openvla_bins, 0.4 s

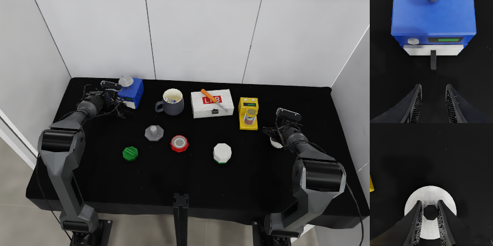R 367 50 1075, 23 7 97, 92 32 -24, 16. L -267 -54 1143, 10 10 99, 98 16 -12, 27. Camera 961, 0 -58 -81

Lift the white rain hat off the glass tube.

128 133 136 128 128 128 4 128 128 128 128 128 128 68
